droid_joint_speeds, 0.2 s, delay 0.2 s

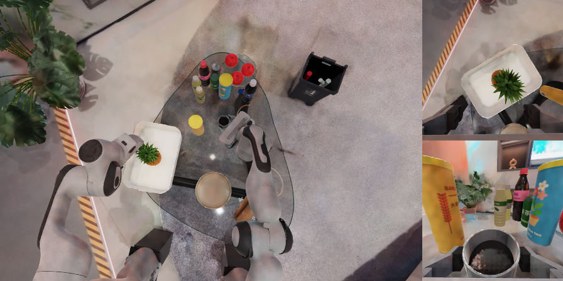R joints -2 65 16 -69 89 137 -86, 795 -31 76, 46 83 -32, 88 -48 -1, 61. L joints 9 -5 1 -127 0 121 -5, 506 336 319, 0 0 -100, 86 -51 0, 78. Camera 499 -32 1234, 16 5 -99, 19 -98 -2

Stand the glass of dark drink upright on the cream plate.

[-0.16, -0.37, 0.05, -0.60, -0.07, -0.22, -0.23, 0.26, 0.00, 0.00, 0.00, 0.00, 0.00, 0.00, 0.00, 0.00]
